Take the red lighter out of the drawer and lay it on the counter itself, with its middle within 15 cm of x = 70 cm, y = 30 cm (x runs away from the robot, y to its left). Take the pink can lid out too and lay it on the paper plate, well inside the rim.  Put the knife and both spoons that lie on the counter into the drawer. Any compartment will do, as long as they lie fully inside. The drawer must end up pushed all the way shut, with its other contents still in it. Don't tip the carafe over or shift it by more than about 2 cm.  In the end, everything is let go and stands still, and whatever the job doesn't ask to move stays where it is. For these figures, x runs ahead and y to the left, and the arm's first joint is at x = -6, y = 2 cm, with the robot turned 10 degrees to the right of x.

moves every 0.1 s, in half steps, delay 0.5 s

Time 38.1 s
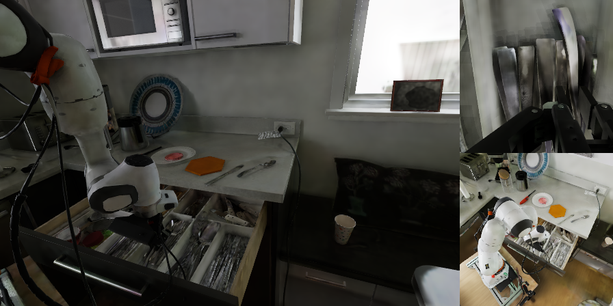C523 R431648392490599512407486535027e409485343

R496498499
R498496502
R498496502
R500496502
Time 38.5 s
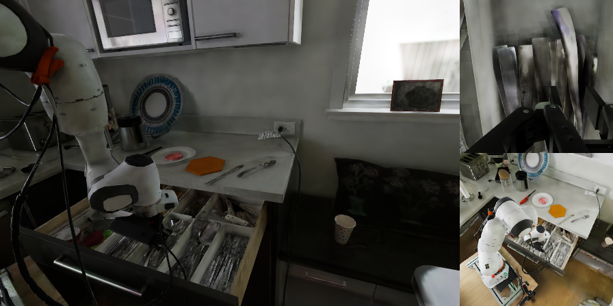C523 R431648392490599511407486535029e409485343

hold
R502496498
R502496498
R502496498
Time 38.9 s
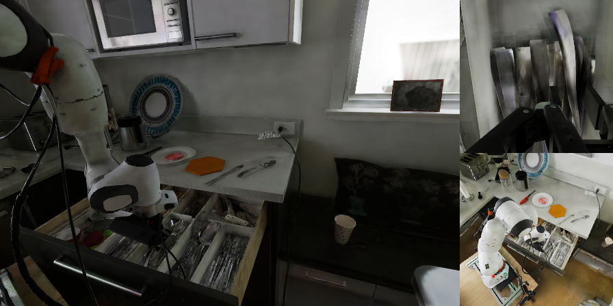C523 R430648392489599511407486535029e409485343

hold
hold
hold
hold
R498480498
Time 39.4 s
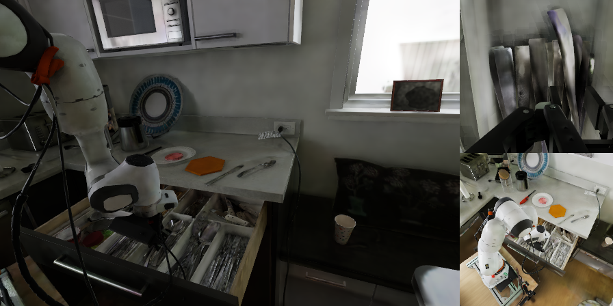C523 R430648392489599511407485535029e409485343

R498464498
R506422503
R511386504
R534364516501508494500
R554354528501514492500
R583366549504522491500
